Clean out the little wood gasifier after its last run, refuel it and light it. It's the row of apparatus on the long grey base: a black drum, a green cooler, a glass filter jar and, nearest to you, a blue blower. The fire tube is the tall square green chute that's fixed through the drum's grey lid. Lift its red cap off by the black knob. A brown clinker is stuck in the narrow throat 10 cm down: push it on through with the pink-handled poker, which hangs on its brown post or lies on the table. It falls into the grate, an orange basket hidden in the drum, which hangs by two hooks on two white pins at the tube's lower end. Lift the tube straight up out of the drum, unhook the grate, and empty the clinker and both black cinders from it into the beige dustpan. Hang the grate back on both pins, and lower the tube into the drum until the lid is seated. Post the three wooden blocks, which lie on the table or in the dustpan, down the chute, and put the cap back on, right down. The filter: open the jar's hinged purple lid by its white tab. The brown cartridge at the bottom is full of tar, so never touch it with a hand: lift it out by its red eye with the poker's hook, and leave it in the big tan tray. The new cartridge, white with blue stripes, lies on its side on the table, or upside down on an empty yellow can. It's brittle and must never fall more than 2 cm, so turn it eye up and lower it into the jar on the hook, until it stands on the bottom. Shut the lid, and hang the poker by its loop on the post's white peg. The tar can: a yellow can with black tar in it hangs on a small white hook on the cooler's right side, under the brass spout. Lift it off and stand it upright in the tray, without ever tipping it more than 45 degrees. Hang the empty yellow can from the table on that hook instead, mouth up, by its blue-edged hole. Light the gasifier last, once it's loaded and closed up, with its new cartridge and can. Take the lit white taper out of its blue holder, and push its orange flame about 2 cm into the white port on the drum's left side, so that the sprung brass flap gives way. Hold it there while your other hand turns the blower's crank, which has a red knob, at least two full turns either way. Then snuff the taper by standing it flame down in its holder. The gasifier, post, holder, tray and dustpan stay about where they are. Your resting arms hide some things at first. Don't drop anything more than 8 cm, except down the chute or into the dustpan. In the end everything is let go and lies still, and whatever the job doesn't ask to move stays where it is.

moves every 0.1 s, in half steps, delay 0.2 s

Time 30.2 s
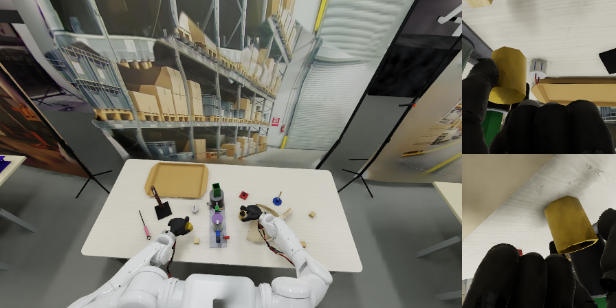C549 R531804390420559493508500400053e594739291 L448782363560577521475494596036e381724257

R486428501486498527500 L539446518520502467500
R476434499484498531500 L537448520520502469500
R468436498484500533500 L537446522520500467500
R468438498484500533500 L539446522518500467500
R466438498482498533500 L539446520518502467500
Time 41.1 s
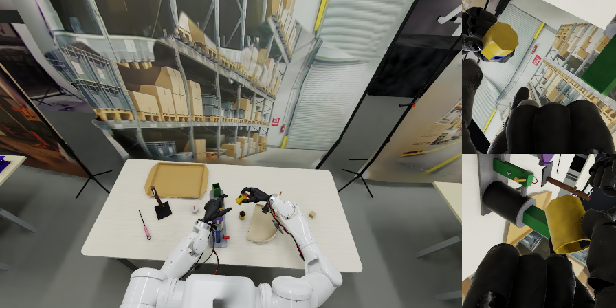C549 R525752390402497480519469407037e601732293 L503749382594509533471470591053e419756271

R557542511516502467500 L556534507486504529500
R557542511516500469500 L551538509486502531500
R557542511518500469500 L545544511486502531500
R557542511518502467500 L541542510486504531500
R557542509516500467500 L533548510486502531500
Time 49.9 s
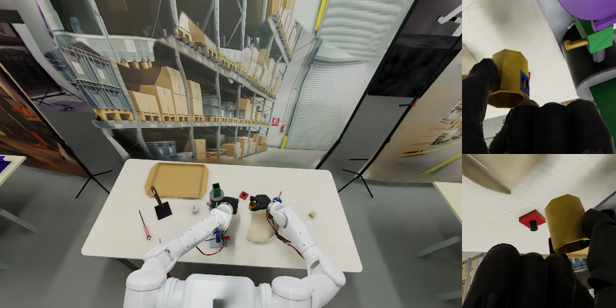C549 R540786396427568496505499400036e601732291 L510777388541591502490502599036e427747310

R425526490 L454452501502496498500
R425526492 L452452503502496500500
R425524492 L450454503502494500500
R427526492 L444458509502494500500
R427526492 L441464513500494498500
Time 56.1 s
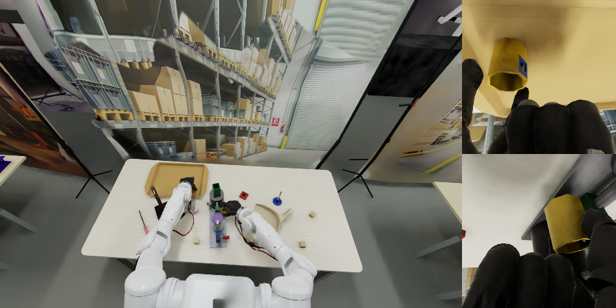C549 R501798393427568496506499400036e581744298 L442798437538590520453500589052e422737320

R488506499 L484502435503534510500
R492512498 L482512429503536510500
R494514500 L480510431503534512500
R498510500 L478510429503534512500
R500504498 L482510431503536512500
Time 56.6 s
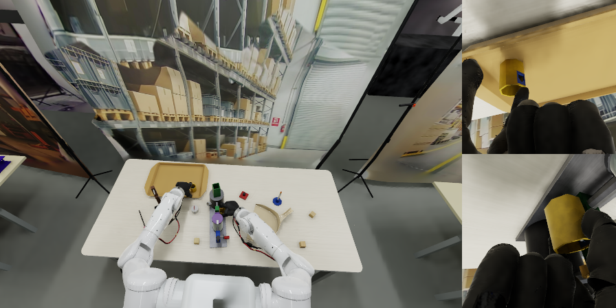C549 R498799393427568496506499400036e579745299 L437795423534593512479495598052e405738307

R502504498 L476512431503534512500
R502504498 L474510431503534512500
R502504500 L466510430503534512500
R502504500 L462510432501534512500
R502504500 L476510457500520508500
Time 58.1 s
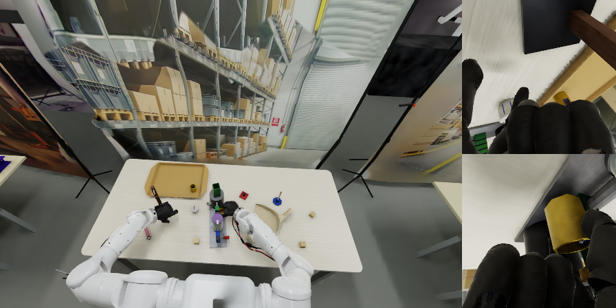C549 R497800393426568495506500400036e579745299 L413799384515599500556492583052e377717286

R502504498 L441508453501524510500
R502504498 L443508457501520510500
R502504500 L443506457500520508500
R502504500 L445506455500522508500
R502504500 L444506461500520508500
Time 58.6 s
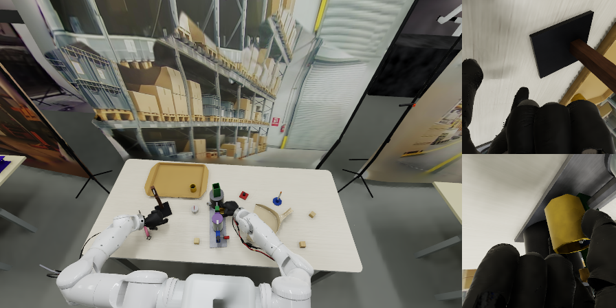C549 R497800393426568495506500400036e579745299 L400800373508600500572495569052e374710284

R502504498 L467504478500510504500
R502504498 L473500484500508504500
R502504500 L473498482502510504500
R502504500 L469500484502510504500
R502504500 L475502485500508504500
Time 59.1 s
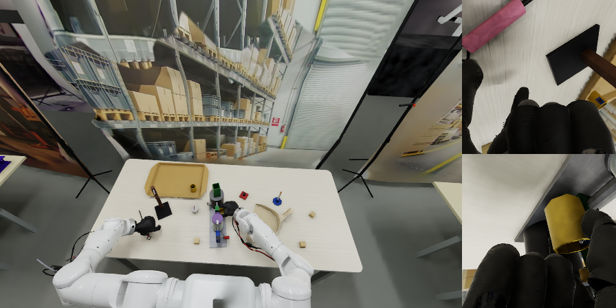C549 R497800393426568495506500400036e579745299 L392801366504600499580497560052e373708283

R502504498 L481500489500506504500
R502504498 L485498491502506502500
R502504500 L486498493502504502500
R502504500 L483498491500504502500
R502504500 L483498491500506502500
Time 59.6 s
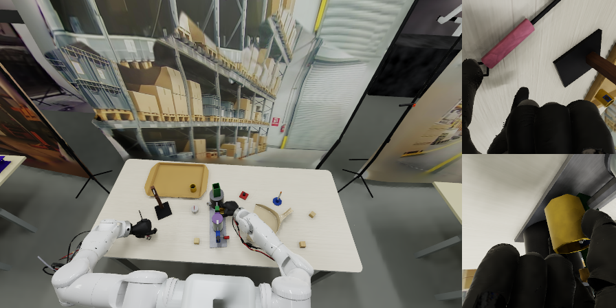C549 R497800393426568495506500400036e579745299 L387802363501600500584499554052e373707283

R502504498 L486498495
R502504498 L494498498
R502504500
R502504500
R502504500
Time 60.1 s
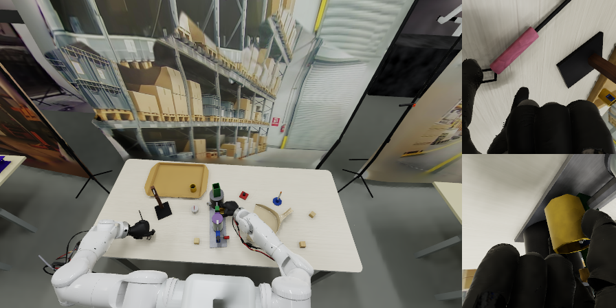C549 R497800393426568495506500400036e579745299 L385802361500600500585500552052e373707283

R502504498
R502504498
R502504500
R502504500
R502504500
R502504498
R502504498
R502504500
R502504500
R502504500498500498516 L494514506496498500473
R502504498498500498516 L491528511492496500473
R528494500498500500509 L495532514494496498488
R556486505 L495528512
R576480506 L495526510
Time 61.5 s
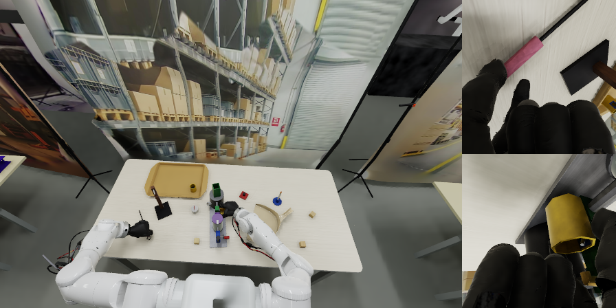C549 R498800392427568495506499400047e580744298 L384806362500600496585502553026e374710285

R574476502502500502500 L497524510
R535464478507492516500 L498514508
R504454458509488526500 L500504504
R494474464505490518500 L502504502
R492474466507490518500 L502504502
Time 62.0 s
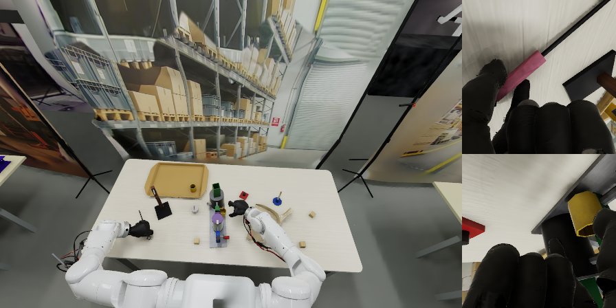C549 R510793391422562494510502401048e589741294 L383810364501600496584501554026e377715288

R482460459509488526500 L502504502
R488474467505492518500 L502504500
R488472465505490520500 L502504500
R482458457510486527500 L502504502
R488474467507492518500 L502504500
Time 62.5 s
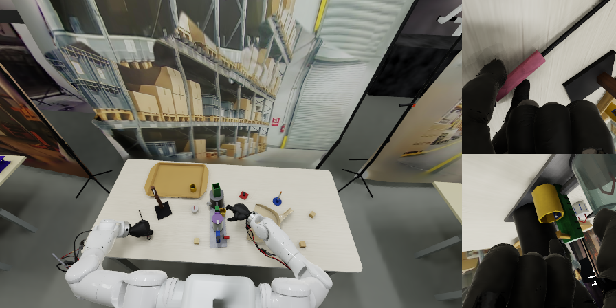C549 R506785382413548489518511402048e593741288 L383810364501600496584502554026e377715288

R490478469505492516500 L502504500
R486468467507490520500 L502504500
R488470469507490520500 L502504500
R493484480503494510500 L502504500
R495488486502496508500 L500504500
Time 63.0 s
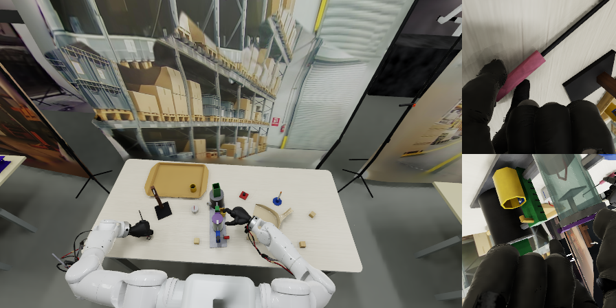C549 R502777373407532483524522406048e595741284 L383810364501600496584502554026e377715288

R495484484503496510500 L500504500
R495486482503496510500 L502504500
R495486486502496508500 L502504500
R495488488502496506500 L502504500
R495488490502496506500 L502504500
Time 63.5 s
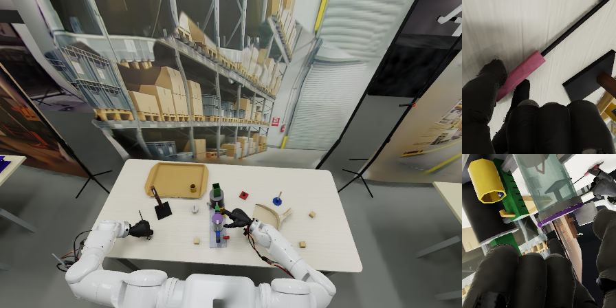C549 R500773368405524480527527407048e595742282 L383810364501600496584502554026e377715288

R495490490502496508500 L502504500
R497490490502498508500 L502504500
R498494492 L502504500
R500496496 L502504500
L502504500
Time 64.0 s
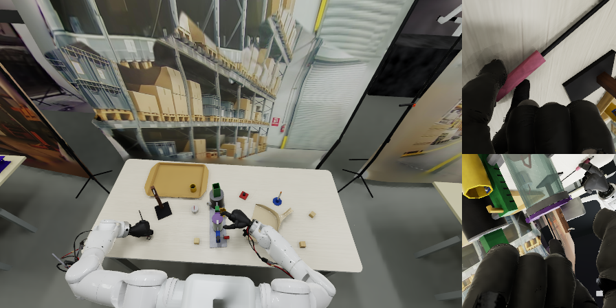C549 R499771366404520478527530409048e595742281 L383810364501600496584502554026e377715288

L502504500
L502504500
L502504500
L502504500
L502504500
L502504500
L502504500
L502504500
L502504500
L502504500
L502504500
R486508499502498500487 L502504500500500502481
R472516496502500500487 L502504500500500502481
R466516494
R470516494
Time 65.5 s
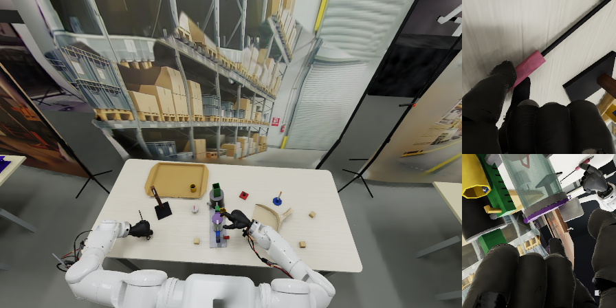C549 R497772366405520478527531409040e594743281 L383811364500600496584502554012e377715288

R474516495 L500488500
R474516495 L500476500
R482510497 L498462502
R492506498 L500458502
L500462500
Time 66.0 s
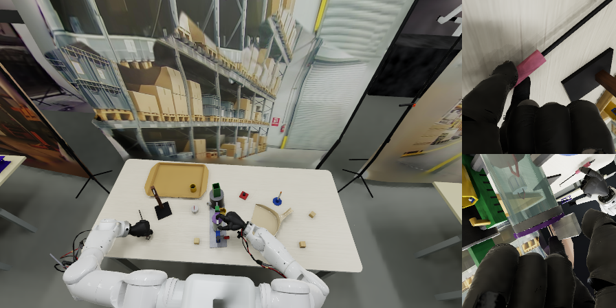C549 R491775365404520478527531409036e590746282 L383807364500600496584502554011e375713287

L500478500
L500482500
L500480502
L498478502
L498482502
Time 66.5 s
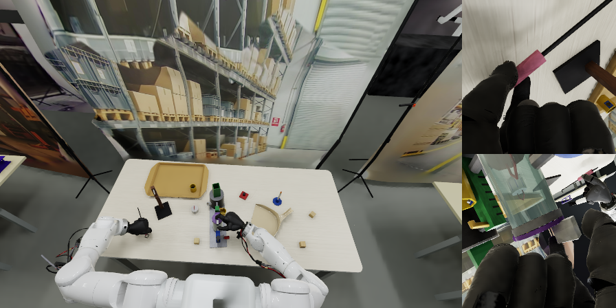C549 R490775365404520478527531409036e589746282 L383801364500600496584502554011e373708285

L498484500
L498484500
L498484500
L500488502
L500494502
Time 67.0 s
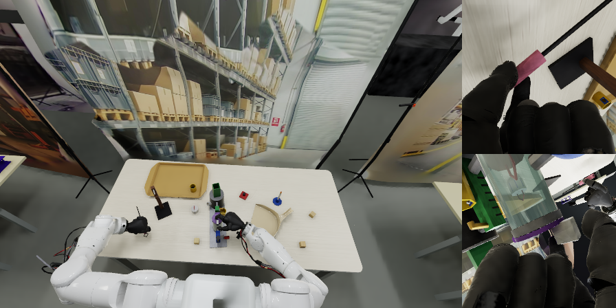C549 R490776364404520478527531409036e589746282 L383797364500600496584502554011e372705284

hold
hold
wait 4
R500500500500500500479 L520478505497492490500
R500500500500500500479 L541458510495486480500
R500500498500498500493 L543458508495488482500
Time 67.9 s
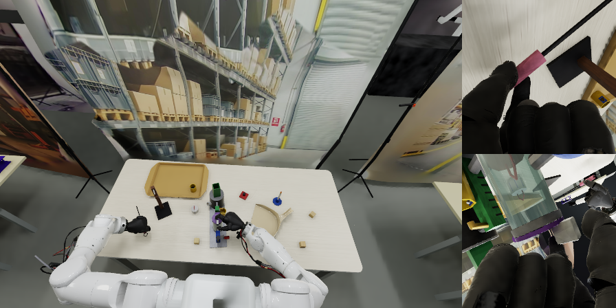C549 R490775365404520478527531409031e589746282 L384795364501600496584501555011e372704283

R500500498500498500494 L544458507495488482500
R500500498498500500494 L548454507495486480500
R500502498498500500494 L543460508495488482500
R500496500488500499504 L542460504493490482500
R500488502478500497500 L548456507493486480500
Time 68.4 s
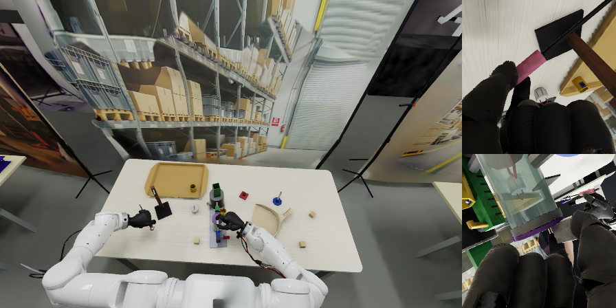C549 R490775365404519478527531409024e589746282 L395784367520598493574490566011e371699282

R500486502480498497500 L543460508495488482500
R500482506480498499500 L544460503495488482500
R500480508476500497500 L548456507495486480500
R500480506480500497500 L544460505495490482500
R500480508480500499500 L546460505495488482500
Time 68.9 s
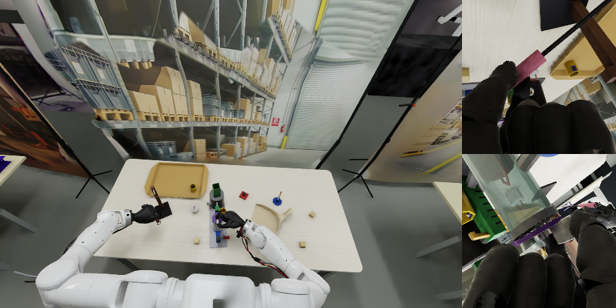C549 R490774365405516474528512405023e591744283 L406772369538592491563481576011e370693280

R501480510476500499500 L548454507495486480500
R501480510480500499500 L544462503495488482500
R501480512480500499500 L544464503495488482500
R501480512478500499500 L548458505493486480500
R501482512480500499500 L544462503495488482500
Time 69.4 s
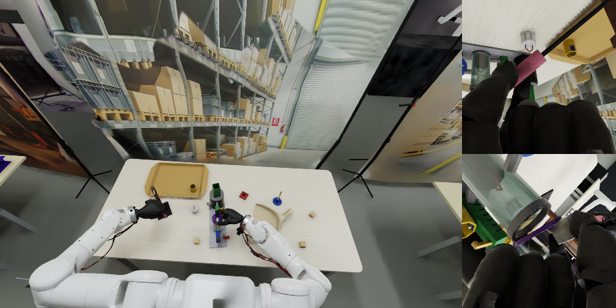C549 R490771366405512471528490405023e592743286 L418761372555583494548474584011e369687279

R501482514480500497500 L544460503495488482500
R501482516476502497500 L548456505493486480500
R501482516480502499500 L546460505495488482500
R501484516480500499500 L546458507495488482500
R501482518476500499500 L551452509495486480500
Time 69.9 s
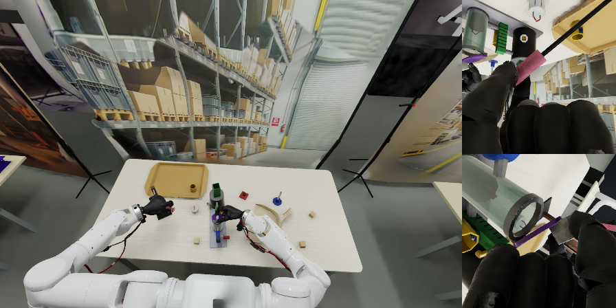C549 R490768368405507469528469409023e592741290 L429750374569572498532472591011e370682278

R501484518480502499500 L546456507497488482500
R499486518480502499500 L546456505497488482500
R499486520476502499500 L549452509495486480500
R501486520480500499500 L546454507497490482500
R501488520480500499500 L548454507497488480500
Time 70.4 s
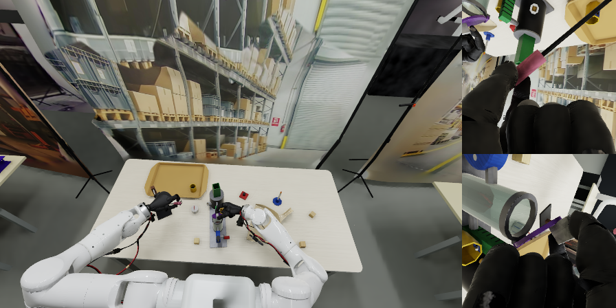C549 R490766371405501468527450418022e590740295 L440739376581559504515473595011e370680278

R499488522476502497500 L553450509495486478500
R499490520480502499500 L550454505497490482500
R499490520480502499500 L548452507497488480500
R499492522476502499500 L553448509495486478500
R501492522478502499500 L550452505497488480500
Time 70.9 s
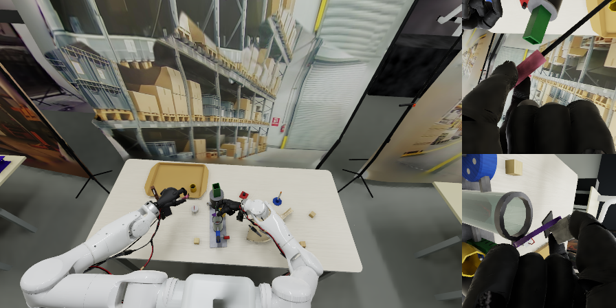C549 R489764374405496468526432432022e586738302 L452727379589543514496477597011e370683278

R501494522478502497500 L551452509497488480500
R499494522476502497500 L553452517497486478500
R501494520480502497500 L549454515499488480500
R501496520480502499500 L550460525497488480500
R501498522478500499500 L552464537495486478500
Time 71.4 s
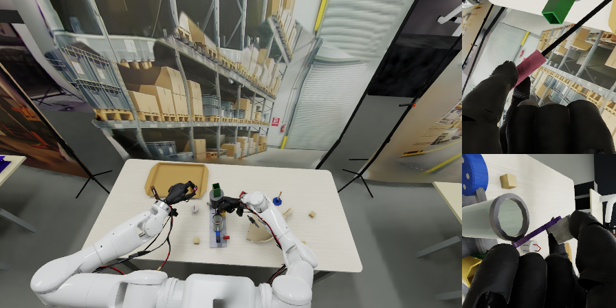C549 R489763378405491470525419447022e582736308 L463717382593530523481483597011e370693281

R501498522478500497500 L550464537497488478500
R501500522478502497500 L543476546499488482500
R501500520478502497500 L541488556497488484500
R501500520478502497500 L544492562497490482500
R501500514488502499500 L526492539499494488500
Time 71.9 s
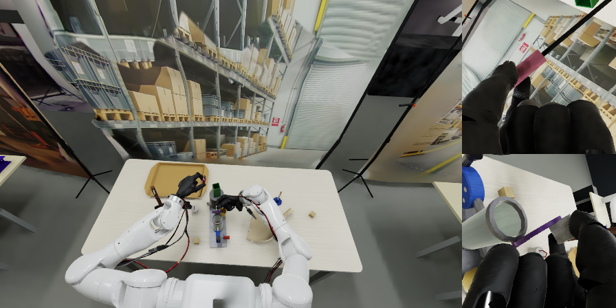C549 R489763381405486471524409465022e577733315 L474711392593515533468491594011e378716292

R501502514488502499500 L522500541497494490500
R501502516482502499500 L525502553497490490500
R501502518482502497500 L529502552497492490500
R501502514486502499500 L522500543500494492500
R501502510494502498500 L516504535500494494500
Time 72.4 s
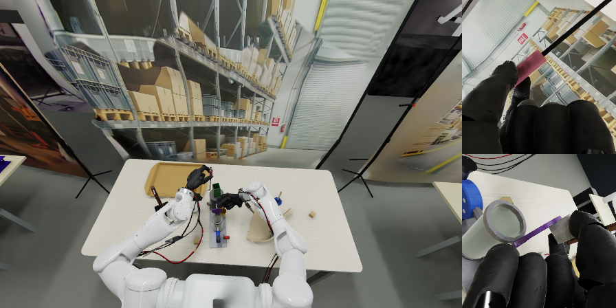C549 R488763384405482475523404482022e572730320 L483711405592506540460498592011e391729303

R502502508 L514508527500496494500
R502500506 L511510521500496496500
R502500504 L509508518500496496500
R502500504 L509504516
R502500504 L509504514
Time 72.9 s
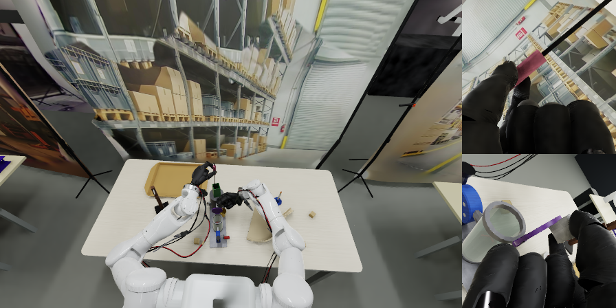C549 R488763385405482475522404485022e570728322 L485713411590502543457501590011e398733308

R502500504 L509502514500498498500
R502500504 L509504514
R502500504 L507502512500498498500
R502500504 L504500506
L504498502
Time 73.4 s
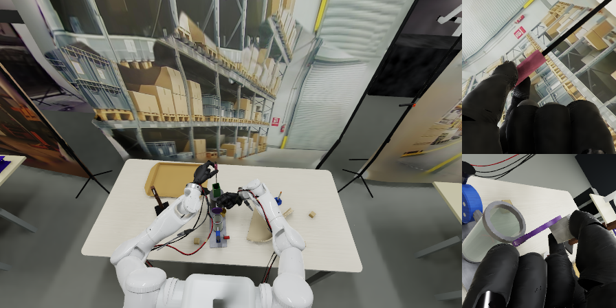C549 R488763385405482476522404485022e570728322 L487714414590501544456502590011e401734309

hold
hold
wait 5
R500500502500500500518 L498518500
R500500502500500500518 L496536500500502500500
R514500501498498502509 L498564500
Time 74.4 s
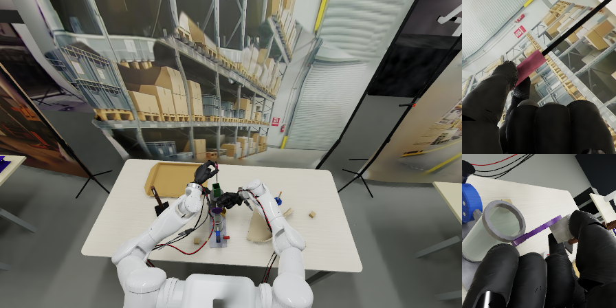C549 R489764385405483476522404484024e570728322 L488714415589500545455502589011e402735310

R526504501 L496578500
R528506502 L498570500
R530506502 L500568498
R534506502 L500572498
R526506501 L500562498
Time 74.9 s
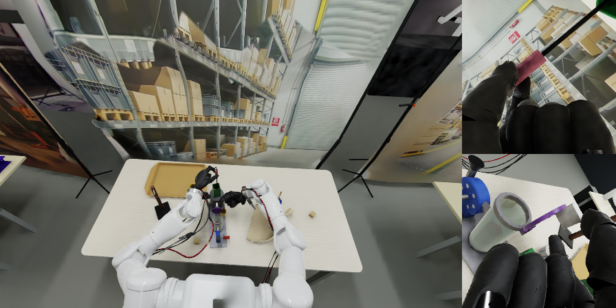C549 R494764388404482476522404483034e571727323 L487728415590500544456501590011e402737306

R508504496 L500546498
R495502490 L498534498
R495500490 L500538498
R495500490 L500536498
R495500490 L500532498
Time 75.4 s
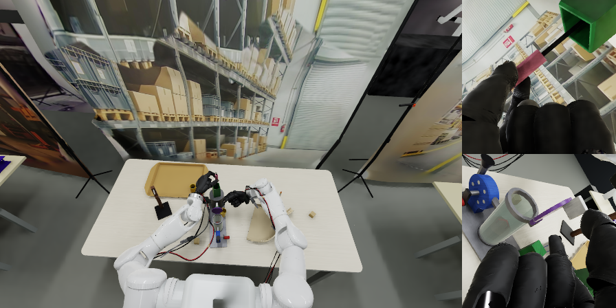C549 R499765389404482477522404483034e572726323 L487739415590500544456502590011e404740304

R493500490 L500532498
R493500490 L500532498
R496500492 L500534498
R496500494 L500524498
R496500494 L500522498
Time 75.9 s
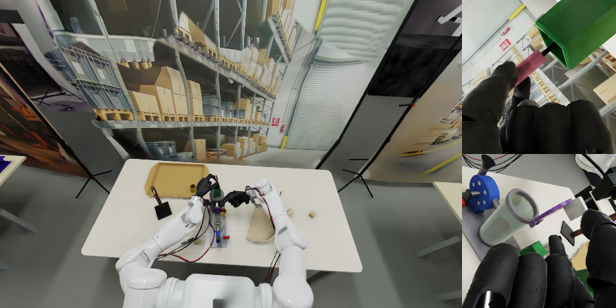C549 R499765389404482476522404484034e572726323 L487746415590500544456502590011e405741303

R496502494 L500520498
R494500494 L500524498
R496500494 L500514498
R496500494 L500512498
R496500494 L502516498
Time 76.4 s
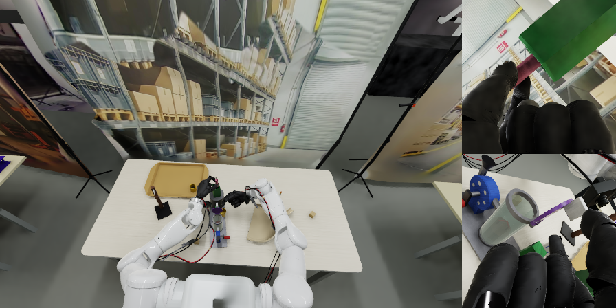C549 R499765389404482476522404484034e572726323 L487750415590500544456502590011e406742302

R496500494 L502520496
R496500494 L500518496
R496500494 L500512498
R496500496 L500506498
L500504498
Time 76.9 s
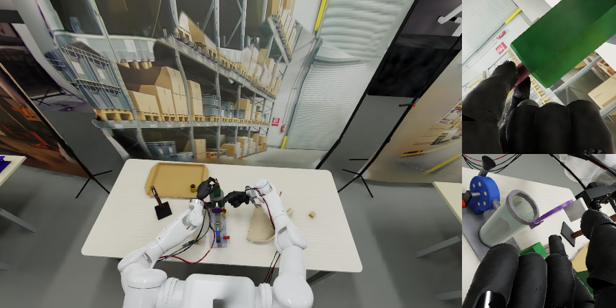C549 R499765388405482476522404484034e572726323 L487753415590500544456502590011e407743302

hold
hold
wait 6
L500476500
L500452500
L502420500
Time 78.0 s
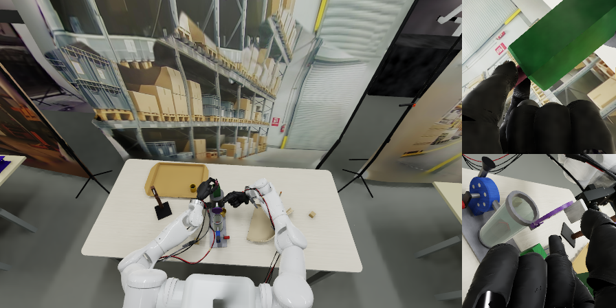C549 R498765388405482476522404484034e572726323 L487753415590500544456502590011e406743302

L502404502
L502384502
L500376502
L500370500
L502370500
